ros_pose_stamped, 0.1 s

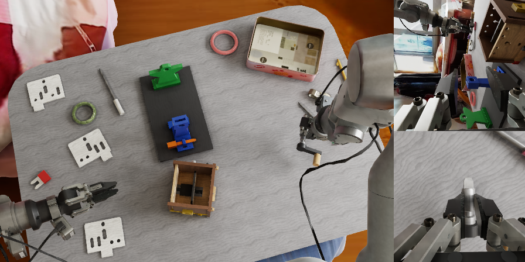R 407 -315 86, 15 8 -99, -54 -83 -14, 14. L 372 192 205, 11 -98 -17, -21 15 -97, 31. Camera 106 63 1254, 31 -9 -95, -26 -97 0
right_pose: {position: {x: 0.4068, y: -0.3146, z: 0.0856}, orientation: {x: -0.955, y: 0.285, z: -0.059, w: 0.058}}
right_gripper: {position: 0.0144}
left_pose: {position: {x: 0.3716, y: 0.1918, z: 0.2048}, orientation: {x: 0.116, y: -0.757, z: 0.642, w: 0.024}}
left_gripper: {position: 0.0315}

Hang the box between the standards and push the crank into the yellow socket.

right_pose: {position: {x: 0.4149, y: -0.2962, z: 0.1032}, orientation: {x: -0.934, y: 0.334, z: -0.040, w: 0.117}}
right_gripper: {position: 0.0000}
left_pose: {position: {x: 0.3728, y: 0.1715, z: 0.2093}, orientation: {x: 0.184, y: -0.727, z: 0.660, w: 0.042}}
left_gripper: {position: 0.0320}
